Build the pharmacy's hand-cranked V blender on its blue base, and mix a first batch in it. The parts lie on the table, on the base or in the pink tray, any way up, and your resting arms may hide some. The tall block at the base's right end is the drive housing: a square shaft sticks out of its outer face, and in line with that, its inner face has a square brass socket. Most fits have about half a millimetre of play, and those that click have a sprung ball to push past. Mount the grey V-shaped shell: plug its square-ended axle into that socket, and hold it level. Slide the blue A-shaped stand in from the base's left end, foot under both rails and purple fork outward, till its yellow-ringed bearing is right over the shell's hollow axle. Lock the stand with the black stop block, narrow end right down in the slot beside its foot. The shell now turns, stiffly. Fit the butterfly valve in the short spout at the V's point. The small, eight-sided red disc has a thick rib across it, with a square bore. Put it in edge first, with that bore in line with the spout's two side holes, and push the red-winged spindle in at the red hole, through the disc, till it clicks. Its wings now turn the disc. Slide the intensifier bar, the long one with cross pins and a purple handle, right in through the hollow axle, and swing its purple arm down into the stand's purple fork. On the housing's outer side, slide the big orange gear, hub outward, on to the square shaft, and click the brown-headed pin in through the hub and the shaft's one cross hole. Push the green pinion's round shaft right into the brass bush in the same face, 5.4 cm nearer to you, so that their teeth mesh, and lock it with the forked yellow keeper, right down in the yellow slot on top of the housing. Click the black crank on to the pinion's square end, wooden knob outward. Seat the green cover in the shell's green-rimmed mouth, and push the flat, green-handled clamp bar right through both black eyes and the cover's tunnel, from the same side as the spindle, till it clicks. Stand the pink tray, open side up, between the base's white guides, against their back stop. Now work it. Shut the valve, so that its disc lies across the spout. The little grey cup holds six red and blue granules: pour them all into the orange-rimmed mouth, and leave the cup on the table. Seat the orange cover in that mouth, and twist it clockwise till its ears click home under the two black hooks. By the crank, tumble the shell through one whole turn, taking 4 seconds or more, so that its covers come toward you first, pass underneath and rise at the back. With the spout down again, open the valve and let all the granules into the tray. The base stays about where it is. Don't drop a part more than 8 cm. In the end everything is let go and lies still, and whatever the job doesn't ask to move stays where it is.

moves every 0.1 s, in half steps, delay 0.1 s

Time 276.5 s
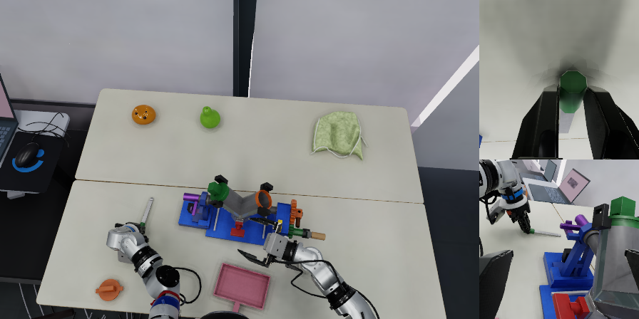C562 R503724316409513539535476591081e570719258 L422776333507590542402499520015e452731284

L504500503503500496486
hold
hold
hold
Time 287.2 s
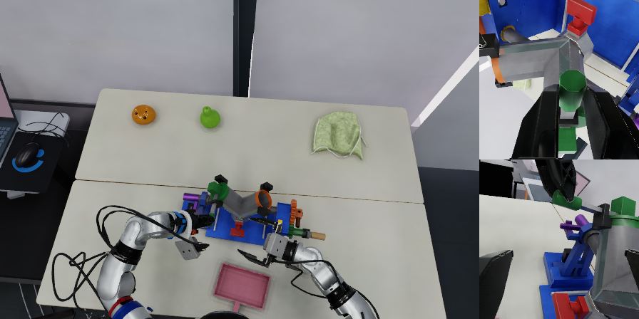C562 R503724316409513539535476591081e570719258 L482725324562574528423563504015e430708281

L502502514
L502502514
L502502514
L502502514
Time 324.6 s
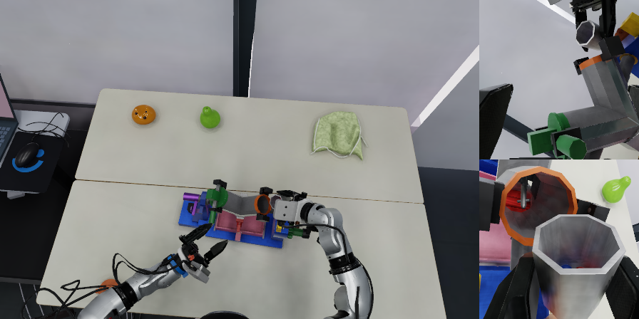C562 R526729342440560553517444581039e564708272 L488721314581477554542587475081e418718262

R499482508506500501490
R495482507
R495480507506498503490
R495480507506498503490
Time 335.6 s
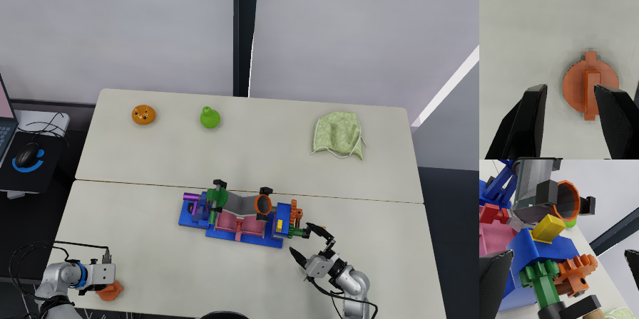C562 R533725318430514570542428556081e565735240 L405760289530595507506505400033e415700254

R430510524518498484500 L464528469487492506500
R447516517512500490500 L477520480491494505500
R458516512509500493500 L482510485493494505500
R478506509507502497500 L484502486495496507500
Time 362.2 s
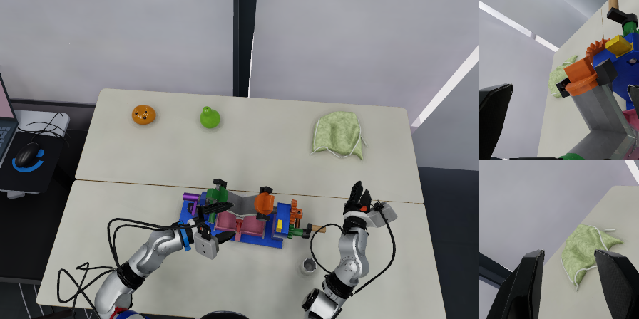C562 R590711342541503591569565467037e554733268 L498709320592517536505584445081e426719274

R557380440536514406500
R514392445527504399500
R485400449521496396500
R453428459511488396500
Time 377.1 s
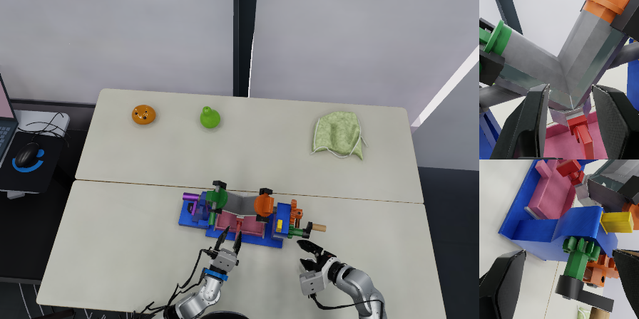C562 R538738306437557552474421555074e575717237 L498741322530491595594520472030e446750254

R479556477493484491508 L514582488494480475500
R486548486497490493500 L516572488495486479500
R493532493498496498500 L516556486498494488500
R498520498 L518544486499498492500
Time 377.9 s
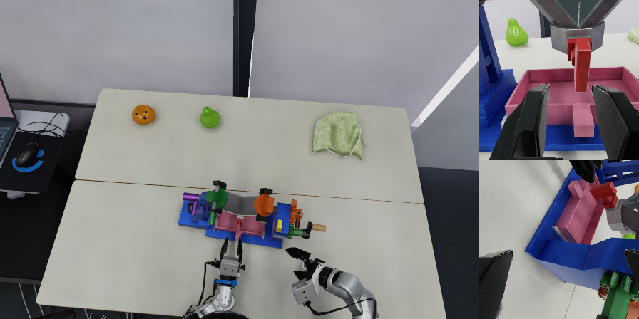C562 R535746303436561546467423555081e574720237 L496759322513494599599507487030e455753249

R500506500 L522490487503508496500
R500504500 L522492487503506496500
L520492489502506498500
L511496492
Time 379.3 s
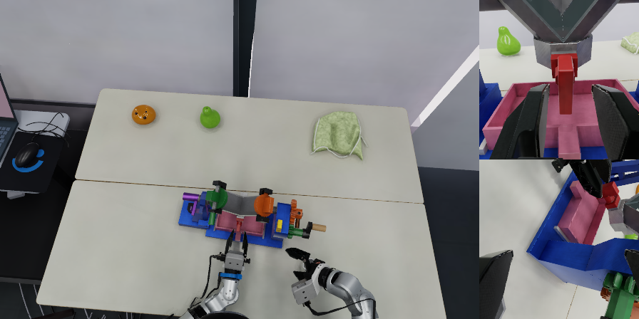C562 R535746303436561546467424555081e574720237 L501757328516490598599507485030e458753254

L498500516
L499500510
L497498506499500496471
L497498506499500496471
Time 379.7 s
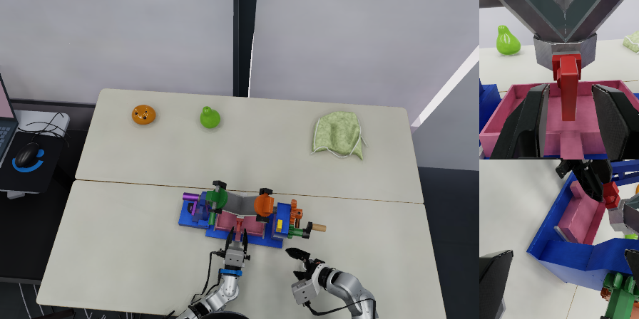C562 R535746303436561546467424555081e574720237 L501758329516491598599507485017e459752255

L497496504499500496484
L501496504498500498492
L501496504500500498492
L500496502500500498492
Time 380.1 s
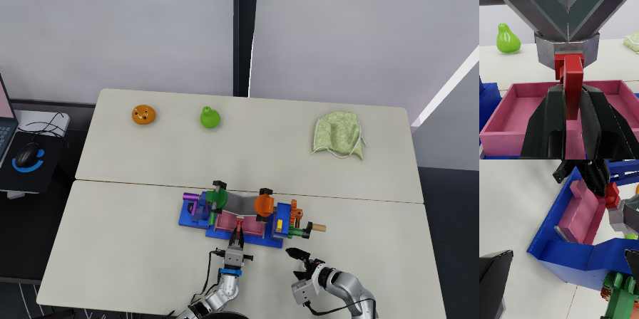C562 R535746303436561546467424555081e574720237 L500758329516492598599506485010e459752255

hold
hold
hold
hold
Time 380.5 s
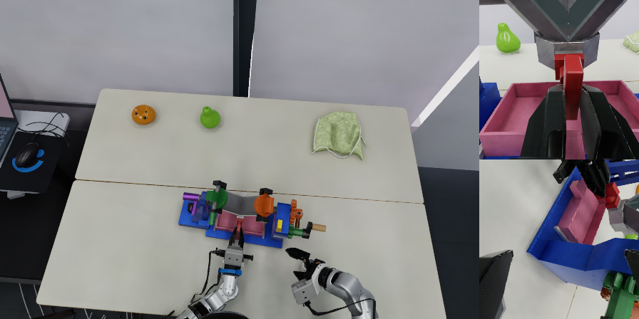C562 R535746303436561546467424555081e574720237 L500758329516492598599506485010e459752256

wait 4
L500498502503496521492
L498498500504492539492
L498498498506488555492
L500496498508488560492
L500496498507490562492
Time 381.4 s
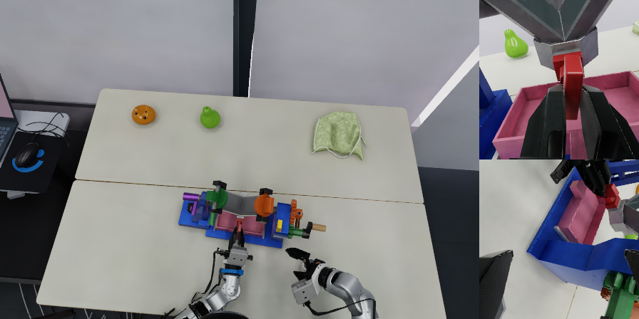C562 R535746303436561546467424555081e574720237 L500758329512493599595530490010e459752257

L498496498509490562492
L498496498510490560492
L498496498510490560492
L500496498508490560492
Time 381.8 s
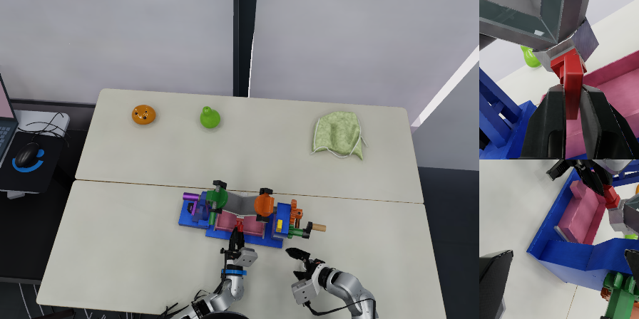C562 R535746303436561546467424555081e574720237 L500758329509493599580560497010e459751259

L501496496508490560492
L501496496507490562492
L499494496507492562492
L498494498508492560492
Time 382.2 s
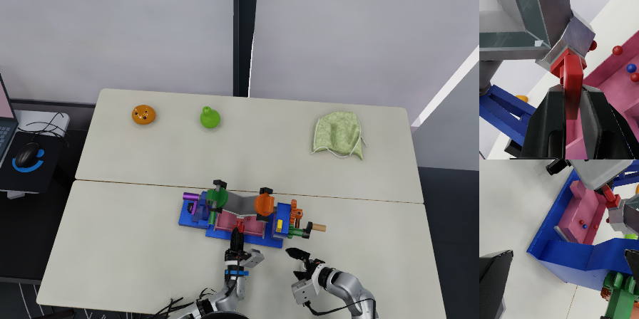C562 R535746303436561546467424555081e574720237 L500757329506492599554584503010e461750261

L500494498508492560492
L500496498510492560492
L500496498511492560492
L500496500511492560492
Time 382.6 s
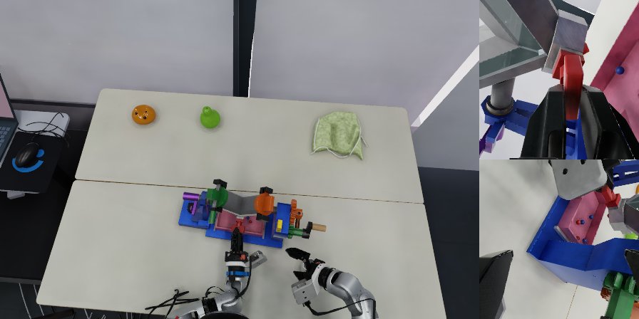C562 R535746303436561546467424555081e574720237 L499757329505489599519598510010e463749264

L500496500511492560492
L500496500508496540492
L500496500505498521492
L500496500503500507492
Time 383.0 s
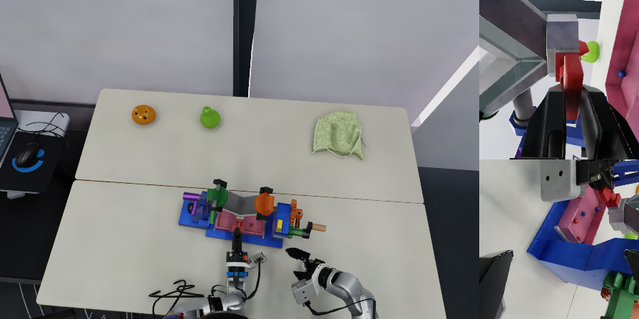C562 R535746303436561546467424555081e574720237 L499757328504487599498599513010e465748266

hold
hold
hold
hold
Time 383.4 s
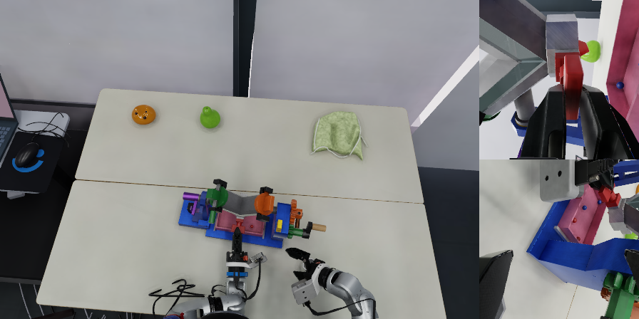C562 R535746303436561546467424555081e574720237 L499757328505487599497599513010e465748266

hold
hold
hold
hold
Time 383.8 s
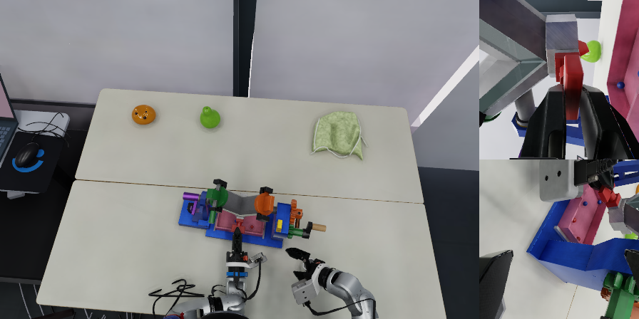C562 R535746303436561546467424555081e574720237 L499757328505487599496599513010e465748266

hold
hold
hold
hold
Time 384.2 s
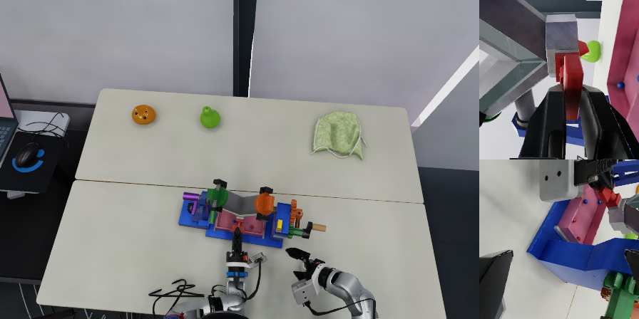C562 R535746303436561546467424555081e574720237 L499757328505487599496599513010e465748267

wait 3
L500498502502500500516
L500498500500500500516
L484498498502498500512
L468498495
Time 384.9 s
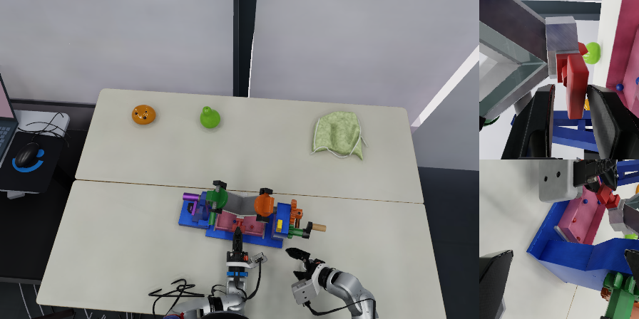C562 R535746303436561546467424555081e574720237 L500757329506487599497599513023e463748266

L462496484500500502500
L465494477
L479490467492506501500
L491486464488510502500
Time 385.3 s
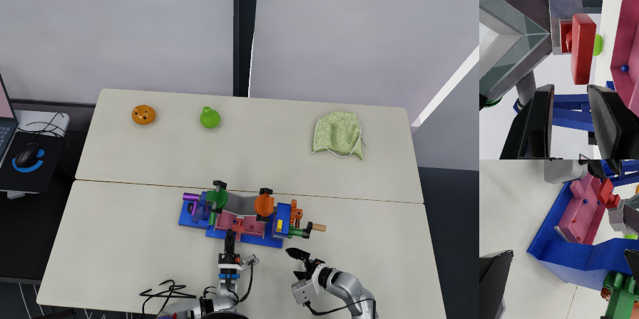C562 R535746303436561546467424555081e574720237 L493756326506488599496599512023e457747267

L497484465483512504500
L500484470483512504500
L497488477483512506500
L497492481483510506500
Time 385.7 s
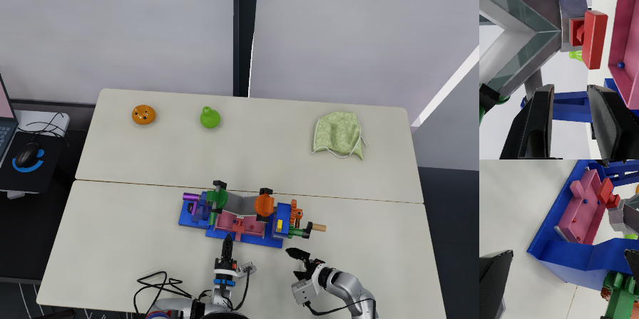C562 R535746303436561546467424555081e574720237 L493753321515499599494600502023e452745269

L496488485487510504500
L496482487490510503500
L496484487485512504540
L498482488483514506540
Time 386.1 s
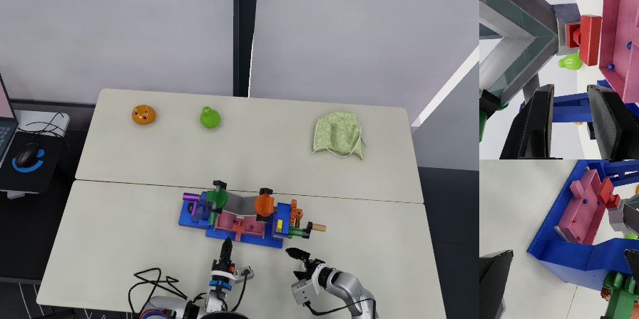C562 R535746303436561546467424555081e574720237 L493752319522509597490599493037e447743271

L498478486477518507540
L496476485471522508526
L496472483462528511514
L501474482456534512500
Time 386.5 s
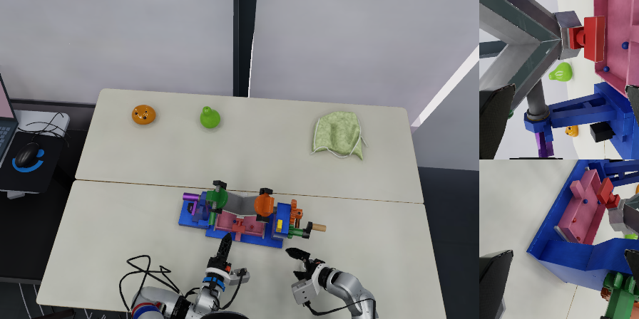C562 R535746303436561546467424555081e574720237 L492746317534528590480595478081e440735275

L503480482456532512500e442450498
L504484484458528510500e451462487
L507478491467526507500
L503476496471524506500
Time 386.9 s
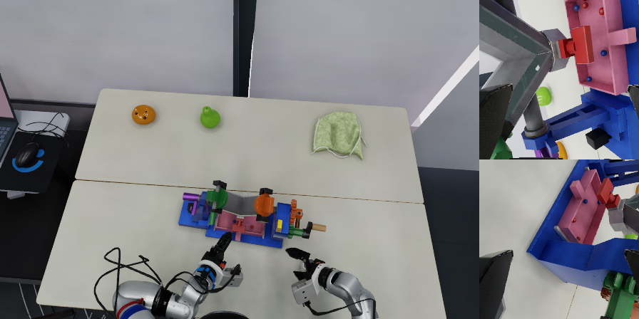C562 R535746303436561546467424555081e574720237 L492744315545550574468586461081e432726276

L502478498469524506500
L502476498469524508500
L502474502464526509500
L499474506460526508500
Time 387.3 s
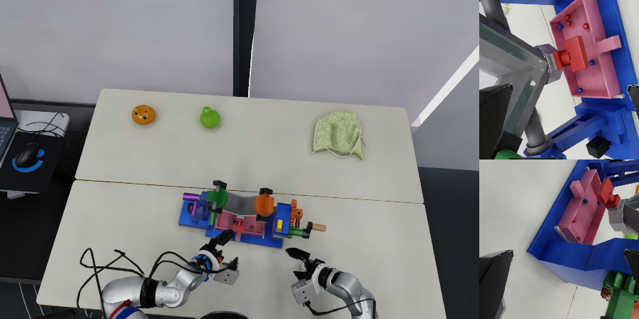C562 R535746303436561546467424555081e574720237 L492741314551564558457577453081e429719277

L499474510458528508500
L498472512456528508500
L498472516458526508500
L497474518461524506500
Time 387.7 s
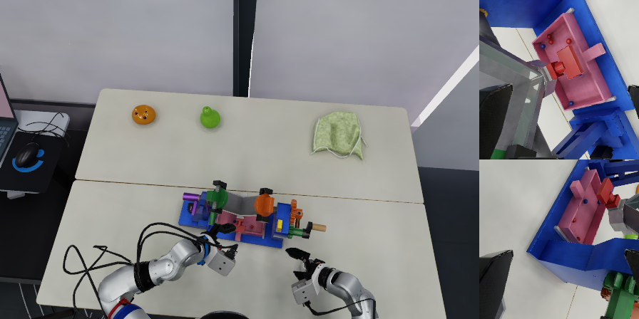C562 R535746303436561546467424555081e574720237 L492737316552579532442560445081e430713280

L497478524467520505500
L498482530469518504500
L499488534476512501500
L499492536482508497500
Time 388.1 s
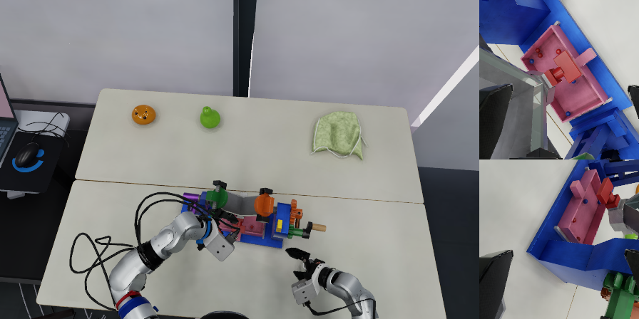C562 R535746303436561546467424555081e574720237 L493735320550586511431547444081e436710285

L496492526491502495500
L498488512495500493500e504484503
L499486504497498493500e496484499
L504484503497498492500
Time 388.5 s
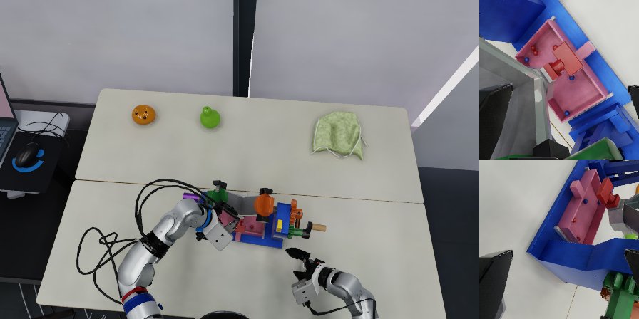C562 R535746303436561546467424555081e574720237 L492736323548587508429544444081e440709287

L506486501497496492500
L506484503499496490500
L504484503499498492500
L502488502
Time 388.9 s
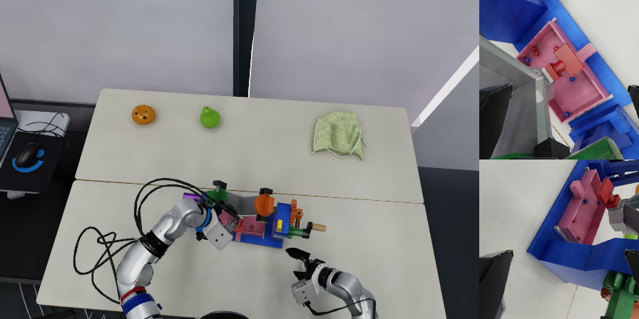C562 R535746303436561546467424555081e574720237 L492735323550586507431545443081e440708287

L500494502
hold
hold
hold
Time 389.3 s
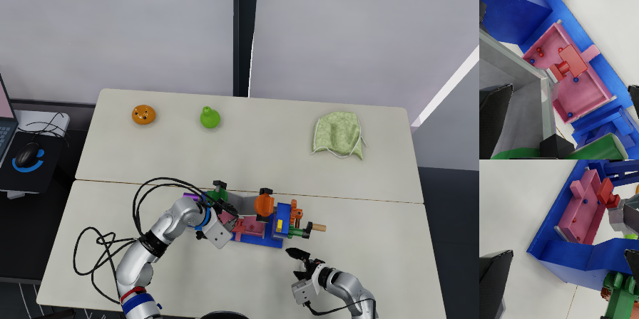C562 R535746303436561546467424555081e574720237 L492735323551585507432546443081e438708287

L492496483
L485492465
L478490444
L477490432
L479490432e449476458
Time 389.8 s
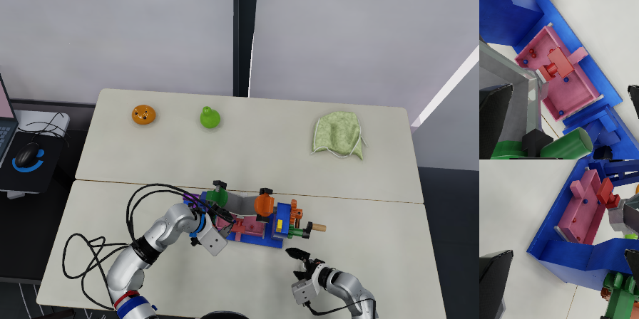C562 R535746303436561546467424555081e574720237 L488733316551586508432545442081e433706283

L483490437e455472459
L488498446498500502500
L490502454
L496504473
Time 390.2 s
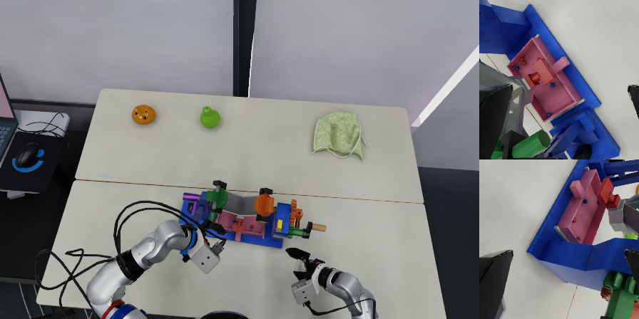C562 R535746303436561546467424555081e574720237 L485730307551586508431546444081e426703277

L497504490
L500506498
L498506502
L500506502
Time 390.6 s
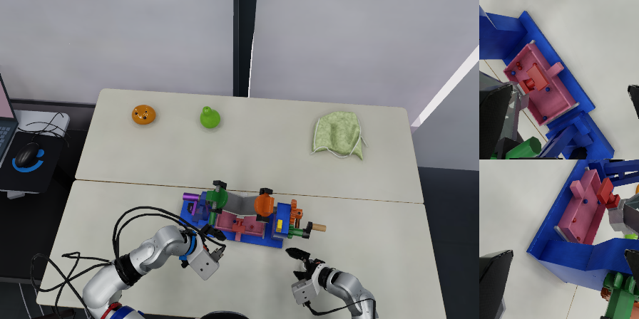C562 R535746303436561546467424555081e574720237 L485730305551586508431546444081e425702276

L498506502
L498504502
hold
hold
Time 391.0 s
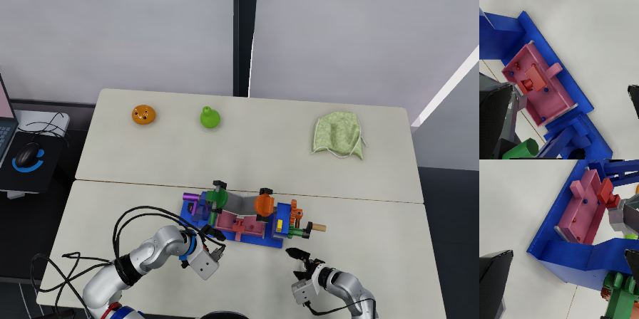C562 R535746303436561546467424555081e574720237 L485730305551586507431546443081e425703276

hold
hold
hold
hold
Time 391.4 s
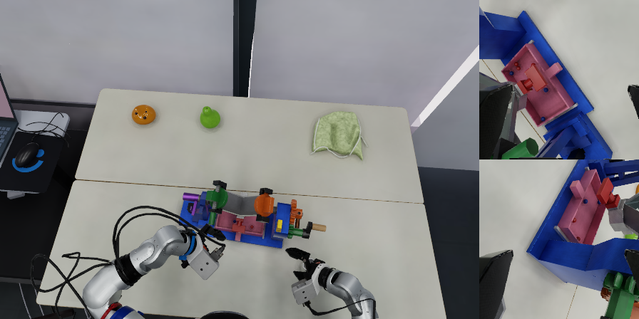C562 R535746303436561546467424555081e574720237 L485731305551586507432546443081e425703276

hold
hold
hold
hold
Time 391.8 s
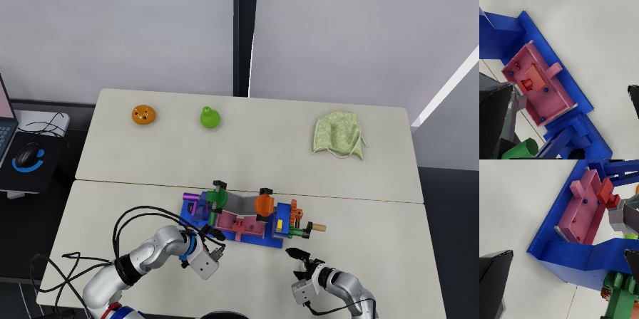C562 R535746303436561546467424555081e574720237 L485731305551586507432546443081e425703276

hold
hold
hold
hold
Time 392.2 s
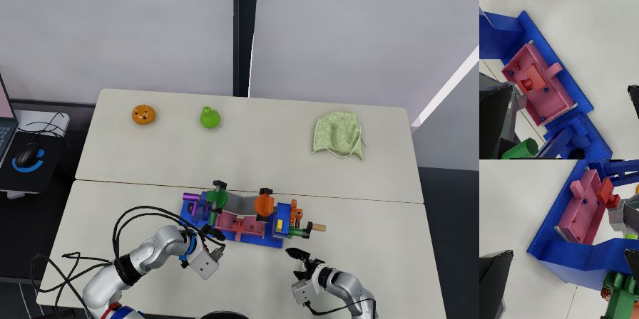C562 R535746303436561546467424555081e574720237 L485731305551586507432546443081e425703276

done
